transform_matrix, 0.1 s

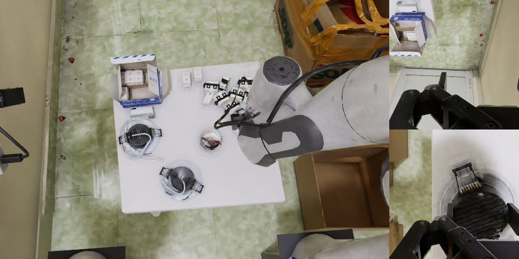R 372 -168 21, 0 0 -100, -9 100 0, 67. L 345 357 384, 48 0 -88, -1 100 -1, 88. Camera 72 19 952, 31 -2 -95, -7 -100 0
right matrix: -0.996 -0.093 0.004 0.372 -0.093 0.996 0.003 -0.168 -0.004 0.003 -1.000 0.021; gripper: 0.067
left matrix: -0.879 -0.014 0.477 0.345 -0.017 1.000 -0.002 0.357 -0.477 -0.010 -0.879 0.384; gripper: 0.088

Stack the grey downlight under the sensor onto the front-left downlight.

right matrix: -0.983 -0.183 -0.007 0.352 -0.183 0.983 -0.004 -0.144 0.008 -0.003 -1.000 0.058; gripper: 0.027
